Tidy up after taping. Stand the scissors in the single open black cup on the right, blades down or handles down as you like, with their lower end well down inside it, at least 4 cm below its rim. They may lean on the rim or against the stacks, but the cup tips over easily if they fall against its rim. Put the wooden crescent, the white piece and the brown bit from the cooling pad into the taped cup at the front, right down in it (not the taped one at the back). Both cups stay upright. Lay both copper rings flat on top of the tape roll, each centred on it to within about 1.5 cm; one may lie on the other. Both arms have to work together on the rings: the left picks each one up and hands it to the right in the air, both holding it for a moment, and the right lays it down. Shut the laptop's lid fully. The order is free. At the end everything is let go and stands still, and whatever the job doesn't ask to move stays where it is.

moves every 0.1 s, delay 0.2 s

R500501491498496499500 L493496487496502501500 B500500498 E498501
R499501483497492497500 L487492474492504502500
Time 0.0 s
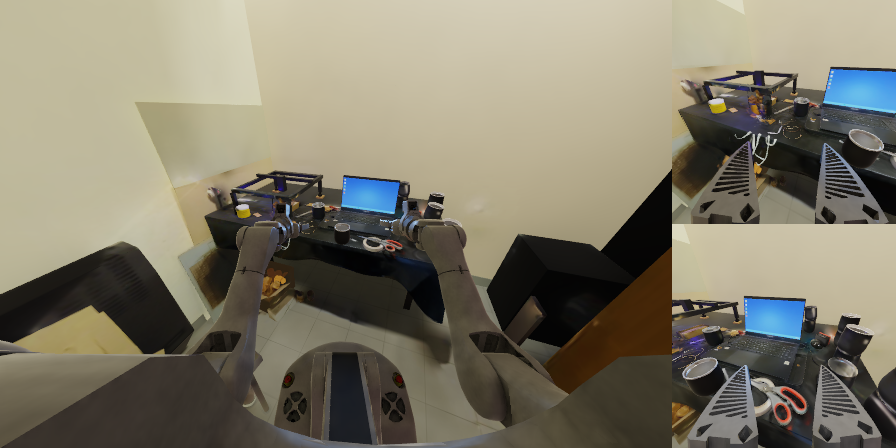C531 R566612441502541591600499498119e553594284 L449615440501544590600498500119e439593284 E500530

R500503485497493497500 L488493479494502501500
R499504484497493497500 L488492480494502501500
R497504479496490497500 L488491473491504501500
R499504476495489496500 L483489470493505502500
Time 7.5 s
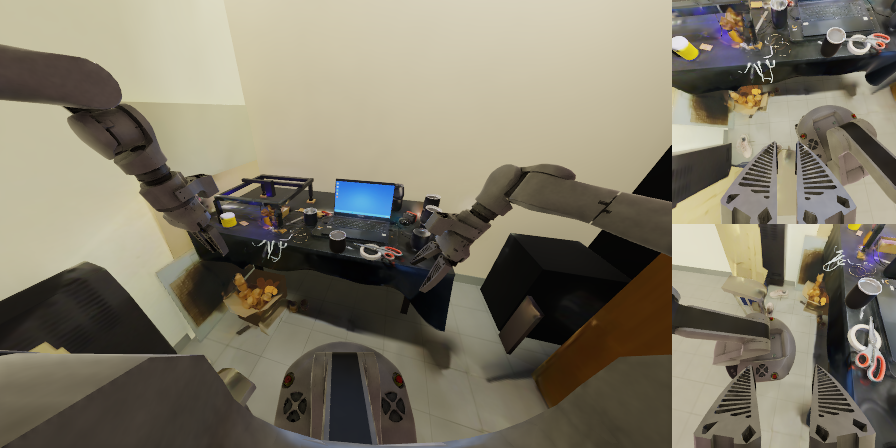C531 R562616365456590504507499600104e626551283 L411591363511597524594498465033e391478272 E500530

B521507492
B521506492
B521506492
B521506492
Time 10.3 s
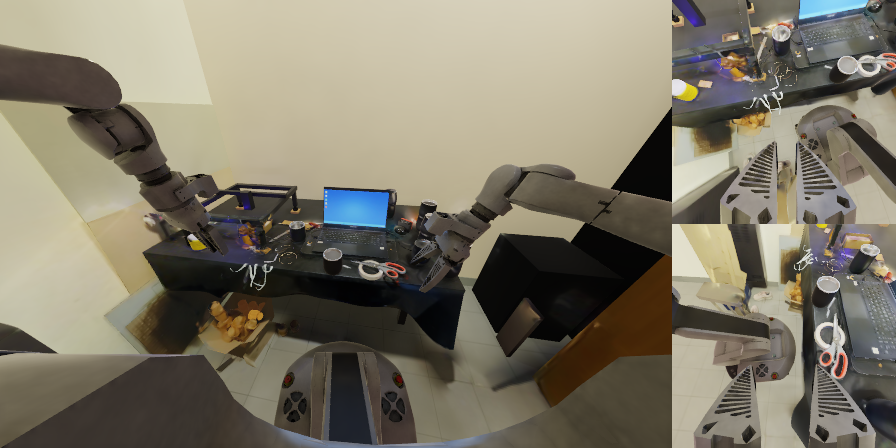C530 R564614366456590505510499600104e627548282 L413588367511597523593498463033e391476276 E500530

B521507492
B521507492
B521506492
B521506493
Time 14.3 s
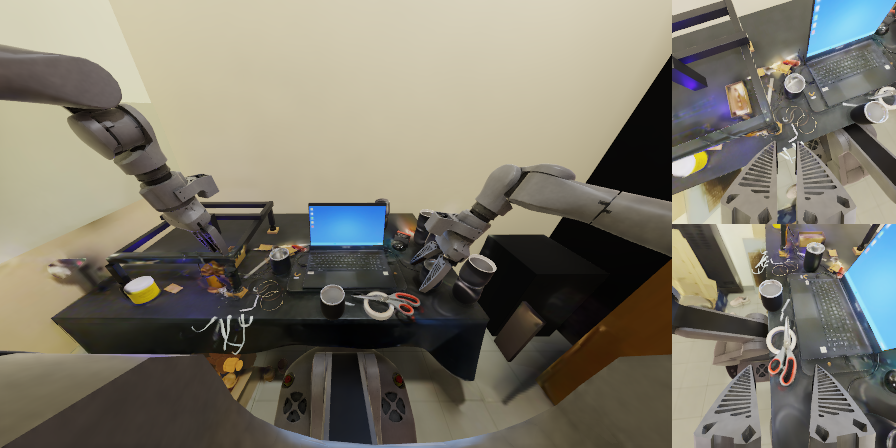C530 R566614365456590504508499600104e629549282 L414589364511597523593498464033e394476273 E500530

hold
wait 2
R502514498501502503500
R503528497501503505500
R506537493500503505500
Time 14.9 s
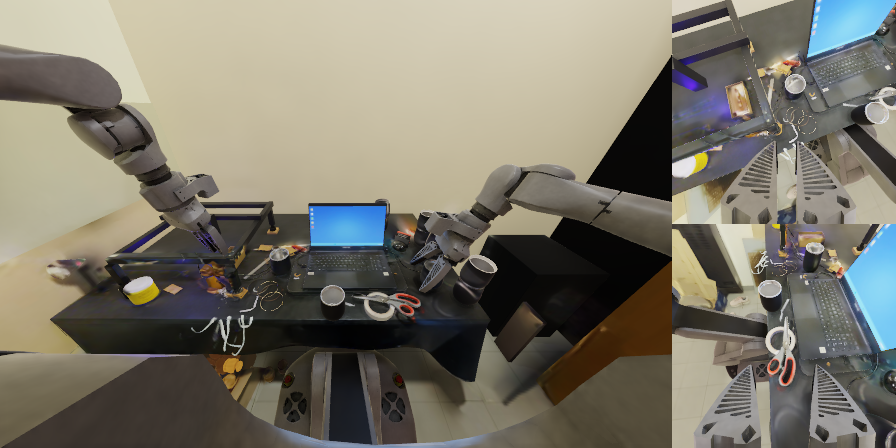C530 R566615365455589505509499600104e630549281 L415589364511597523593498464033e394476272 E500530

R504533493500502505500
R504528494499501504500
R503522495499501503500
R499518496
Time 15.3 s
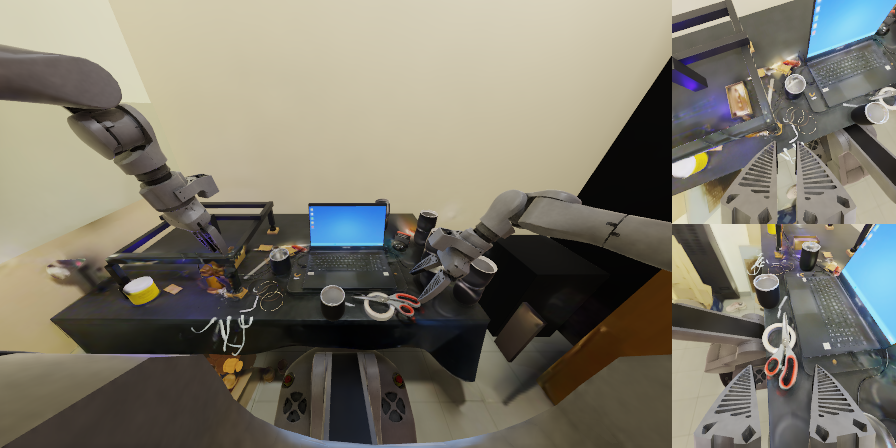C530 R568626364449586508512498599104e631551275 L415589364511597523593498464033e394476272 E500530

R499515497
R499513498
R500511499
R500510499
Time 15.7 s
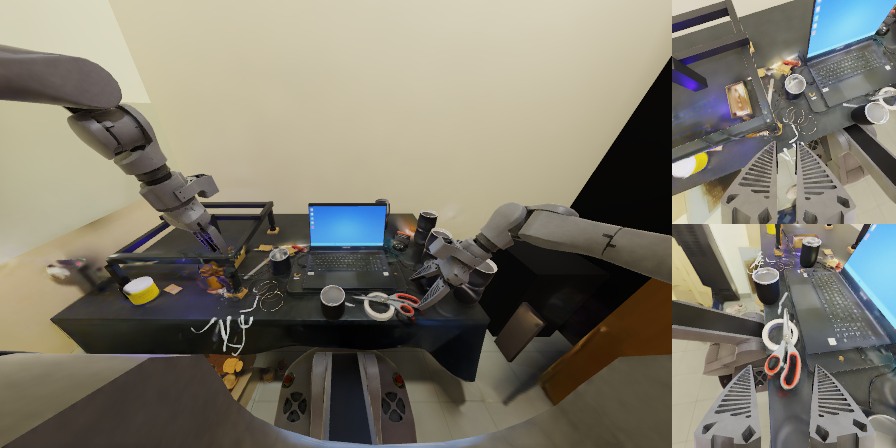C530 R568632363447585508513499599104e631553273 L415589364511597523593498464033e394476272 E500530

R500510500
R500510499
R501509499
R501507499
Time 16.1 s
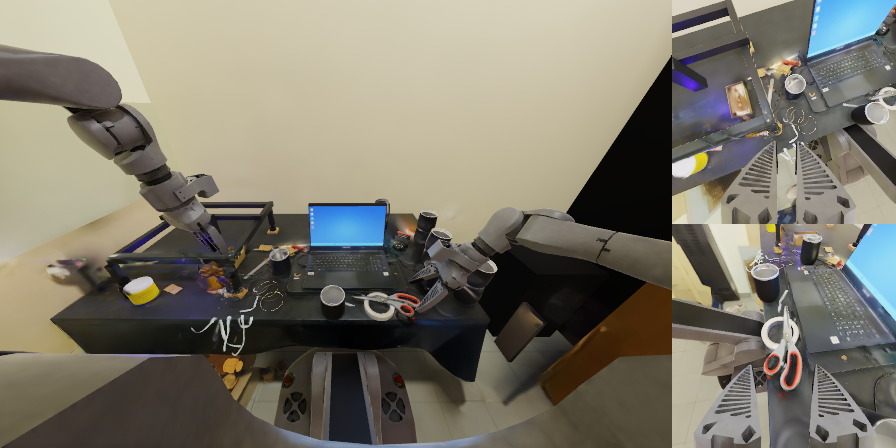C530 R567635363447585508513499599104e631554274 L415589364511597523593498464033e394476272 E500530

R501505500
R501503499
R501503499
R501503499
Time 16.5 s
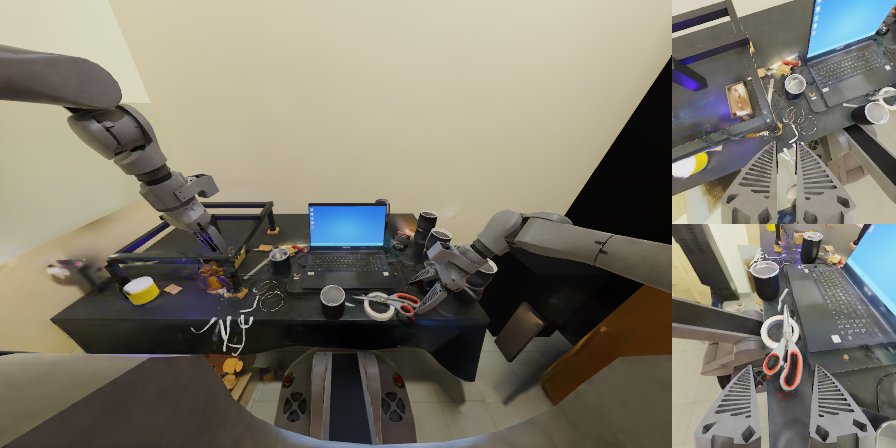C530 R567637363447585507513499599104e630555274 L415589364511597523593498464033e394476272 E500530

R501503499
R501503499
R501502499
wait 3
R491510500
R483516501
R482515499
R487513500
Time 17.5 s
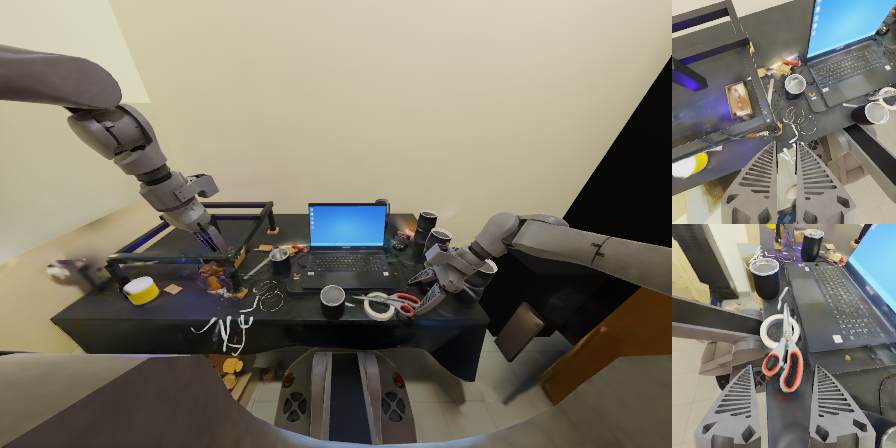C530 R566639363448585508513499599104e630556274 L415589364511597523593498464033e394476272 E500530

R491513500
R495509500
R498504500
hold
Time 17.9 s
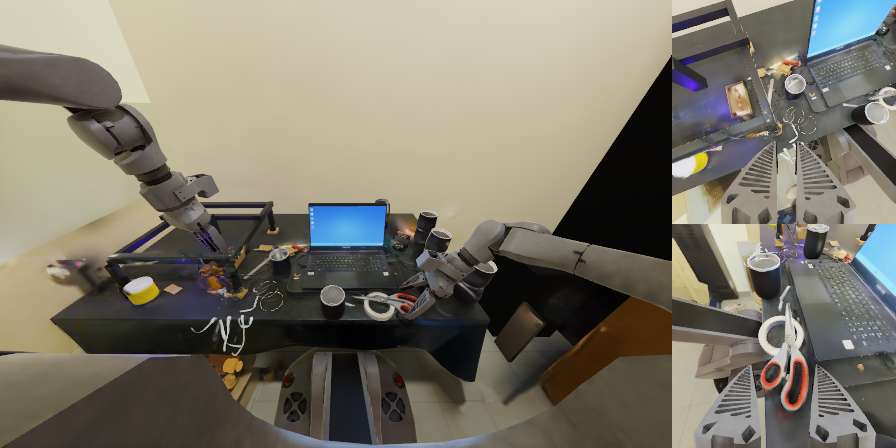C530 R560644363447585508512499599104e628559275 L415589364511597523593498464033e394476272 E500530

R501502499
R501502497
R501501497
hold
R500503500
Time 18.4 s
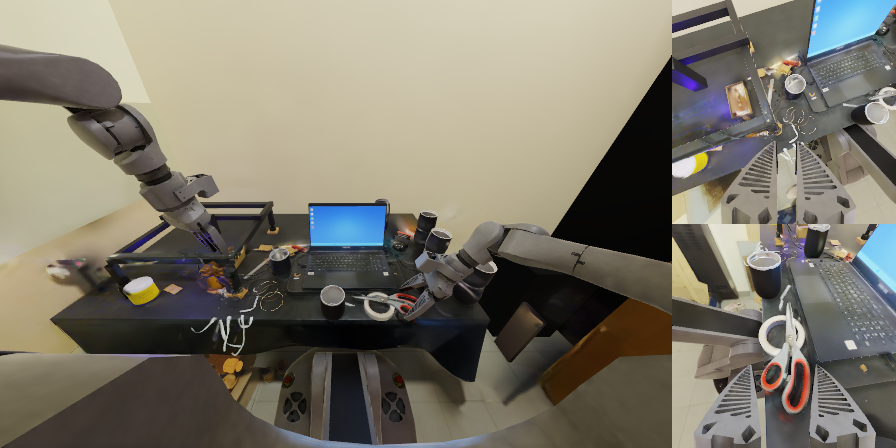C530 R560645362448585508512499599104e627560275 L415589364511597523593498464033e394476272 E500530

R500506500
R500507500
R499508499
R499508500
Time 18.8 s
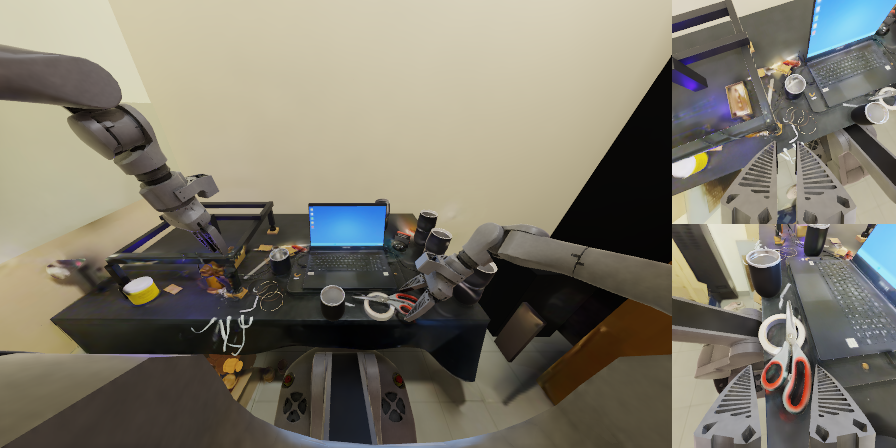C530 R560646362448585508513499599104e627560275 L415589364511597523593498464033e394476272 E500530

R499508500
R500505500
R500502500501500500491
R500501500501500500491
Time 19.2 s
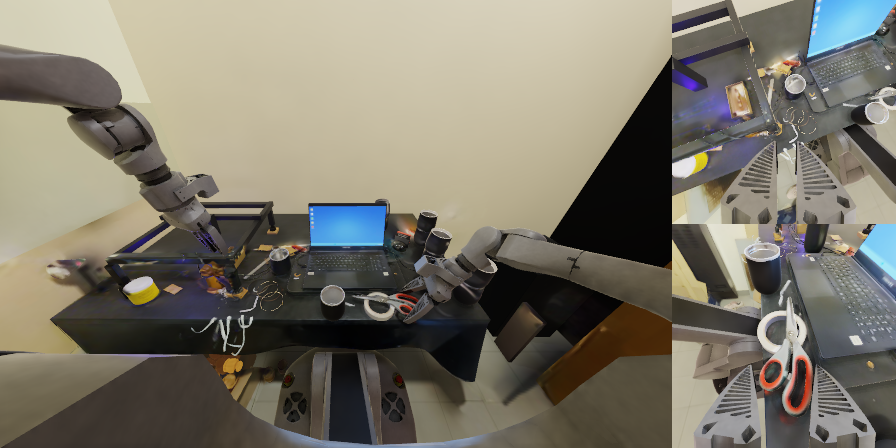C530 R560649362448585508513499599104e627561275 L415589364511597523593498464033e394476272 E500530

R499500499500500500483
R499499500500500501483
R499499500500500500483
R499499500500500500491
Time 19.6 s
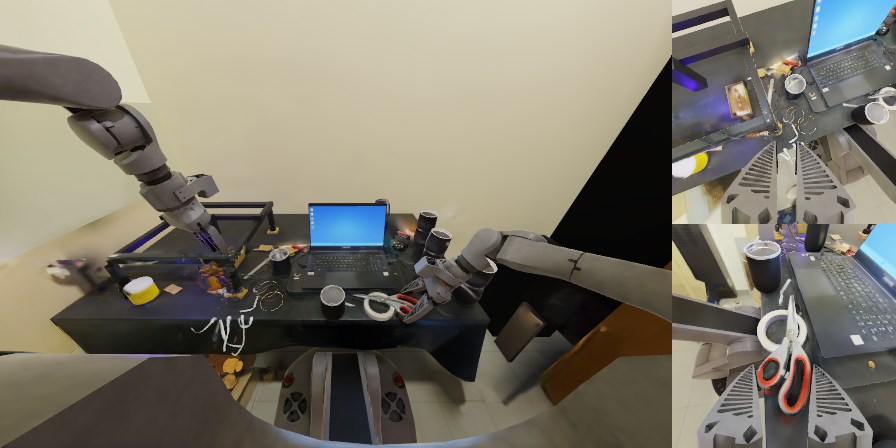C530 R560650362448585508513499599096e627561274 L415589364511597523593498464033e394476272 E500530

R500499500500500500491
R501500501500500500491
hold
hold
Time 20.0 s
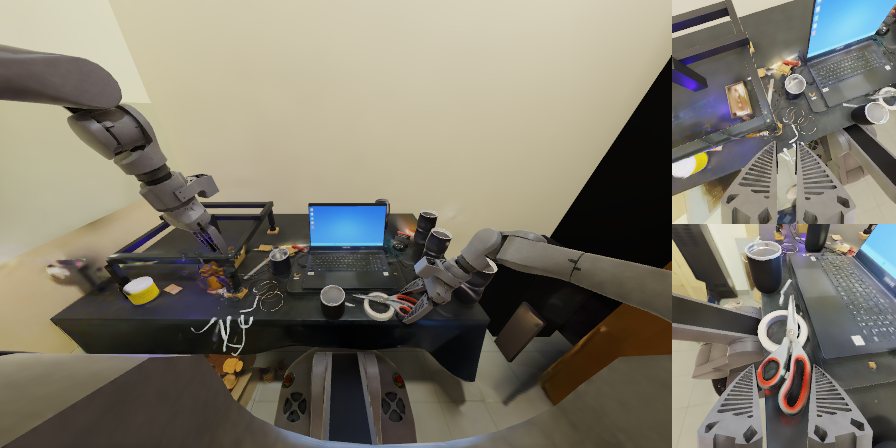C530 R560650362448585508513499599096e627561274 L415589364511597523593498464033e394476272 E500530

hold
R500485501
R500471501
R499457502
R500453501
R500458501
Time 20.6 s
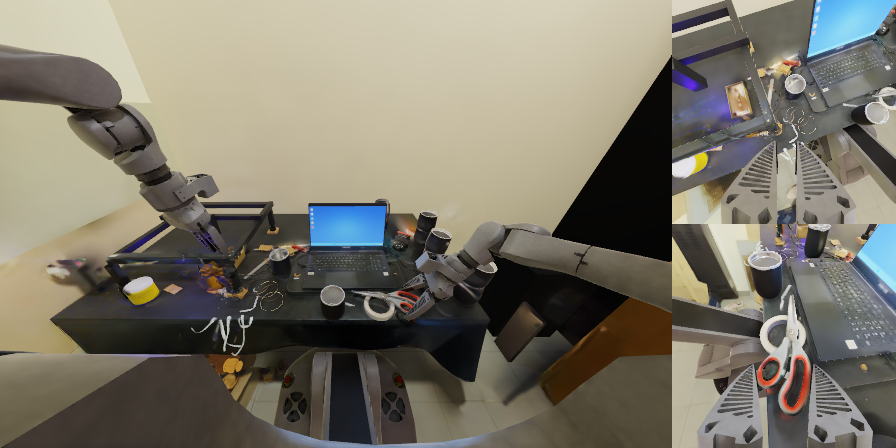C530 R560643362448585508513499599096e628559274 L415589364511597523593498464033e394476272 E500530

R500464501
R500479501
R500492502
R499497500
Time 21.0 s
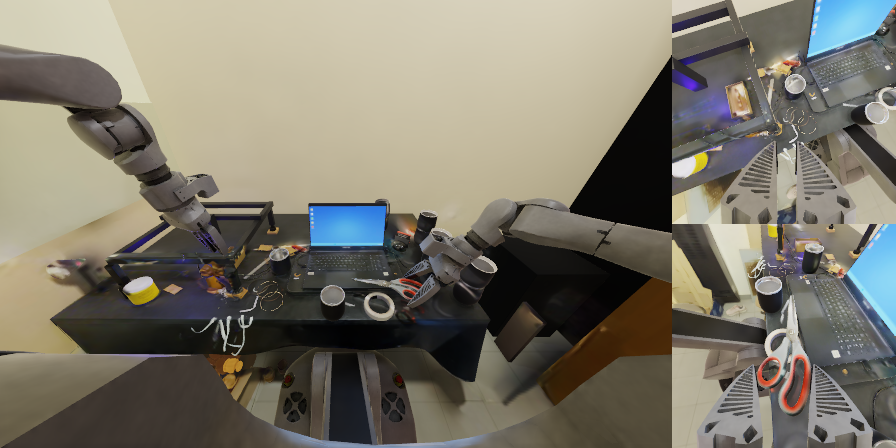C530 R560628362448585508513498599096e631553275 L415589364511597523593498464033e394476272 E500530

R499497500
R499498500
R499498500
R499498500
R499498500
R499498500
R499498499
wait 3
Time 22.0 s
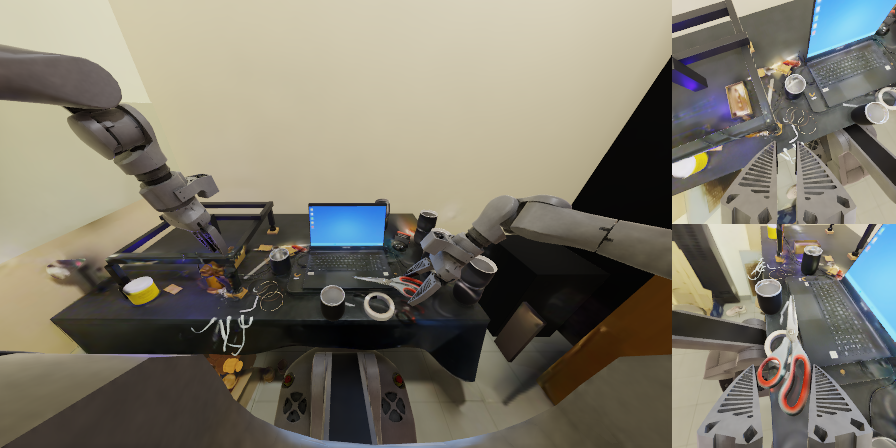C530 R560627362448585508513499599096e631552275 L415589364511597523593498464033e394476272 E500530

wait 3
R508487509502496497490
R516474517503492493490
R521463527506488490490
R521457531507486489490
R522456532507486489490
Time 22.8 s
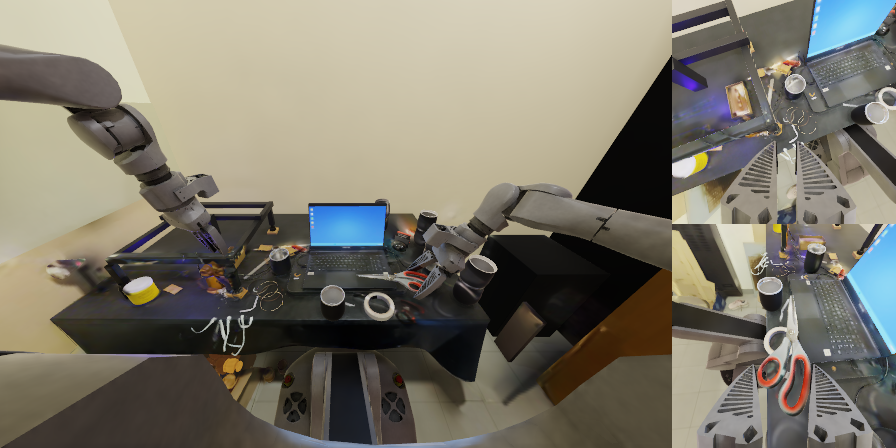C530 R565621365453588506505496600096e630550279 L415589364511597523593498464033e394476272 E500530

R527445541510485488490
R530441545512484487490e498430528
R530439545512483486490e494430526
R530441546513482485490e491435524
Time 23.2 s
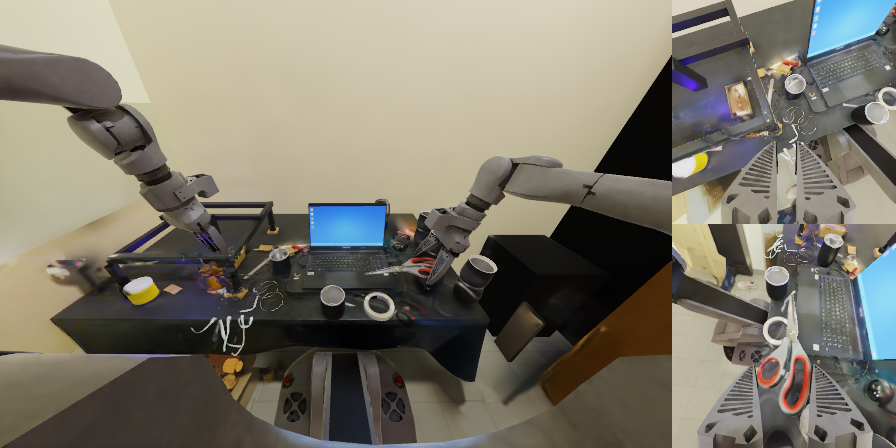C530 R572612372465594501487494599096e629538289 L415589364511597523593498464033e394476272 E500530

R529445545513481485490e489444522
R522455541512483486490
R517475530509485487490
R516489520506485488490
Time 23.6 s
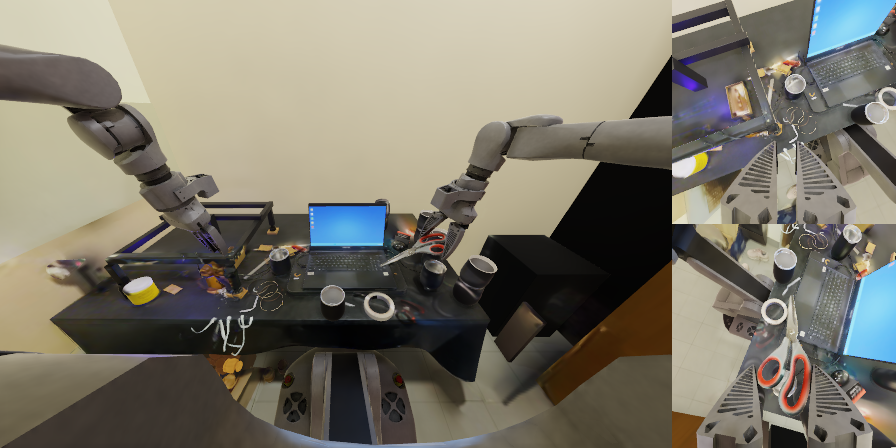C530 R582597385481598507464487592096e626519297 L415589364511597523593498464033e394476272 E500530

R517492518506485488490
R518493517506485487490e493481506
R517493517506486487490e493479505
R515484523507485488490
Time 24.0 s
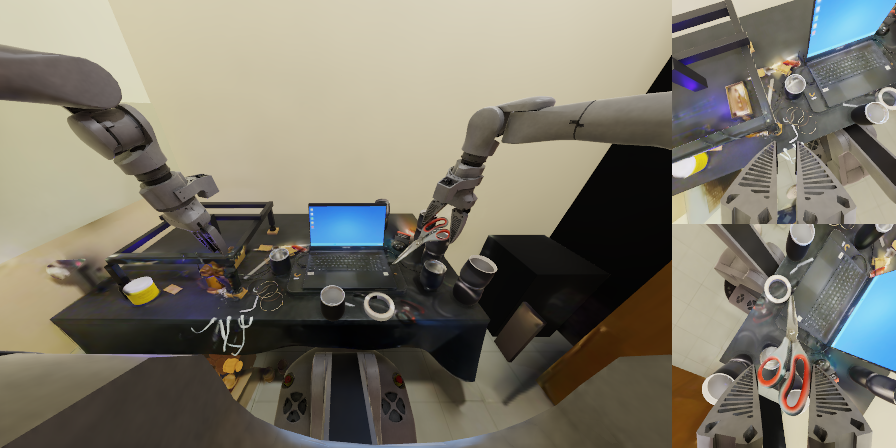C530 R588592393496599514443486581096e622513302 L415589364511597523593498464033e394476272 E500530

R515488521506485488490
R517493517506485487490
R517493517506486487490e496482500
R516492517505486488490e495480500
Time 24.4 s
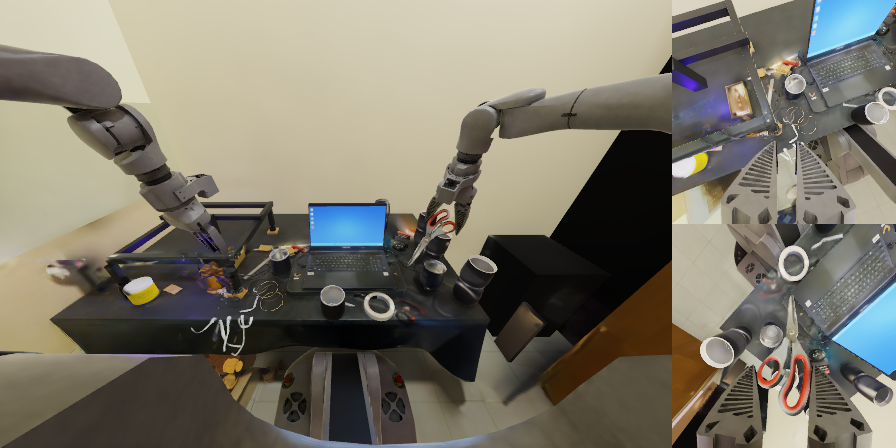C530 R595588400509597523426491567096e620507303 L415589364511597523593498464033e394476272 E500530

R514484521506486488490
R509491512504491493490
R508496508502493494490
R511497509502492493490e498490499
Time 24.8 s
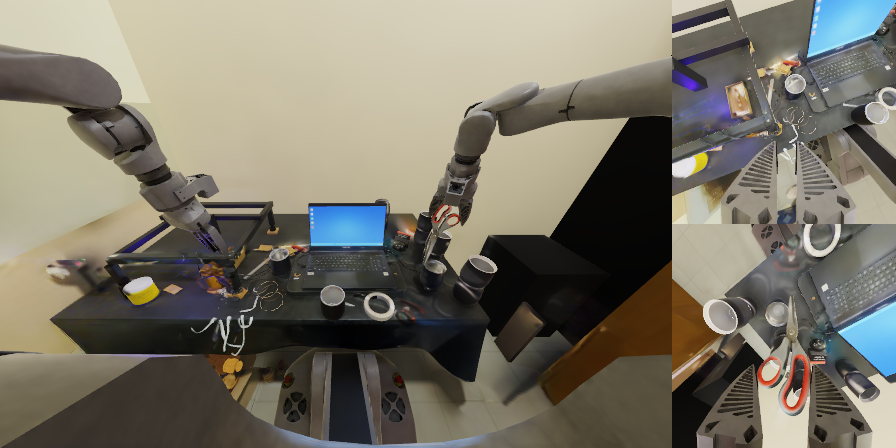C530 R600586407519593532415499553096e619502303 L415589364511597523593498464033e394476272 E500530

R510497508502492493490e498488498
R508492509503494494490
R505495506502496496490
R505498504501496497490
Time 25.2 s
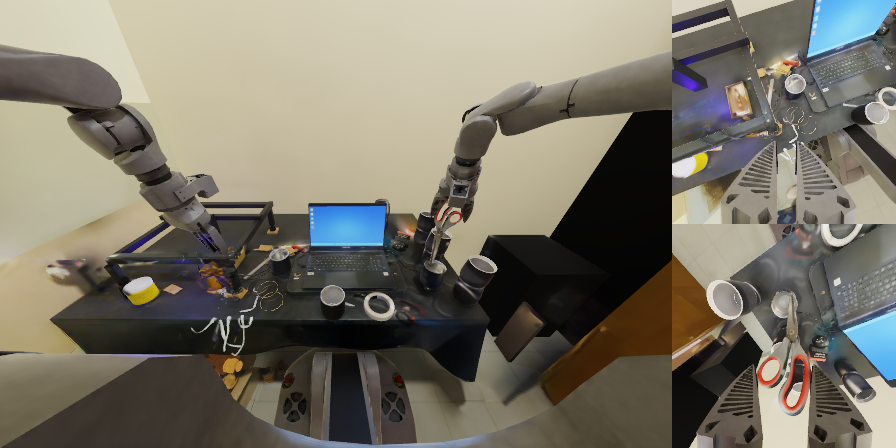C530 R603585410522590537411504544096e618500303 L415589364511597523593498464033e394476272 E500530

R506498504501496496490
R507498504501496496490
R507498504501496496490
R506499503501497497490
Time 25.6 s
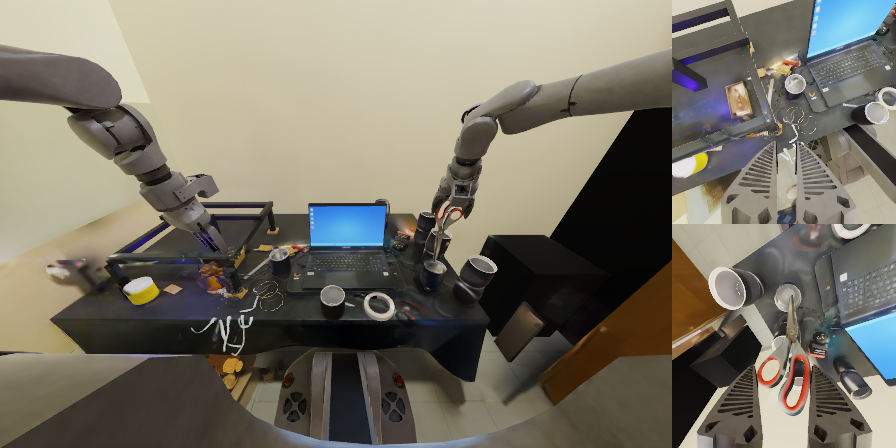C530 R604584412524588540409507540096e618499303 L415589364511597523593498464033e394476272 E500530

R504500501
R503500500e499495499
R503500500e499495499
R500497502
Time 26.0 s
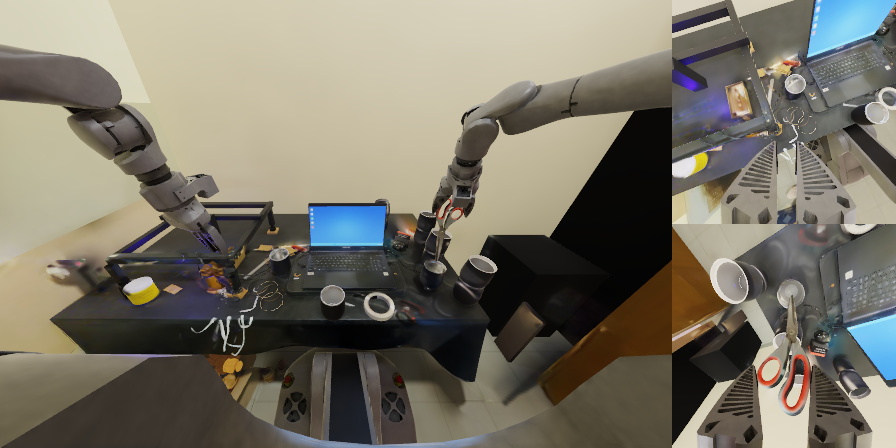C530 R606584413525587542408508538096e618499303 L415589364511597523593498464033e394476272 E500530

hold
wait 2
R500514498
R498529495499499500490
R500529495
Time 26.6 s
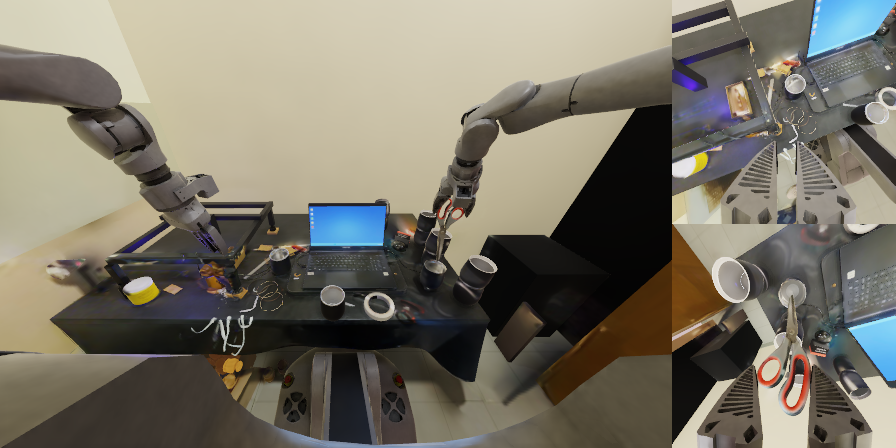C530 R605584413525587542408509537096e618498303 L414589364511597523593498464033e394476272 E500530

R501527495
R501527495
R500527495499499500490
R500522496
